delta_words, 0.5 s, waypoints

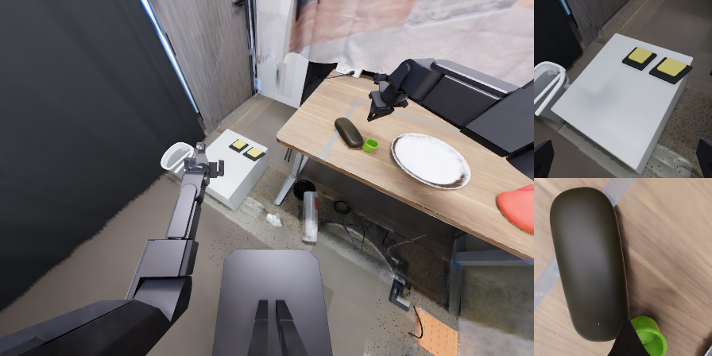R 379 368 466, -2 98 19, 100 0 10, 0. L -255 523 384, -11 54 83, 99 16 2, 99. Base. Camera 471, 0 87 50, 100 0 0

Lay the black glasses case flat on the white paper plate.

R left 12 down 1 near 2 ccw 4 open 83 L right 0 close 1 B500500500
